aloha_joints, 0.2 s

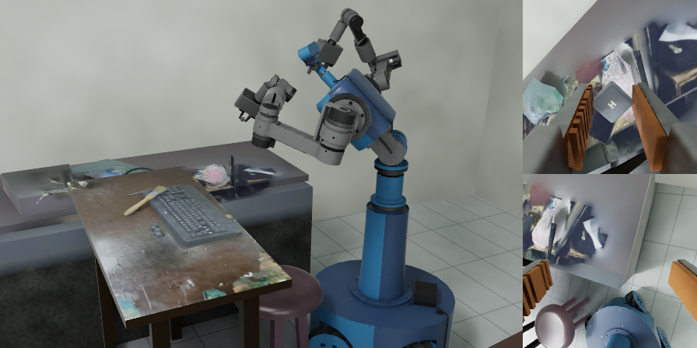R joints 115 8 -115 -63 -124 -101, 400 -485 310, 46 1 -89, -54 -79 -29, 68. L joints -60 104 -68 -68 56 -8, 621 -114 176, 57 -51 -64, -82 -25 -52, 22. Base. Camera -117 2123 784, 27 -90 -34, -96 -28 0
[-1.054, 1.812, -1.185, -1.186, 0.974, -0.140, 0.32, 2.009, 0.141, -2.012, -1.107, -2.157, -1.759, 1.00, 0.000, 0.000, 0.000]

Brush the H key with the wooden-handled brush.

[-1.054, 1.812, -1.185, -1.186, 0.974, -0.139, 0.26, 2.009, 0.141, -2.012, -1.107, -2.157, -1.759, 1.00, 0.000, 0.000, 0.021]
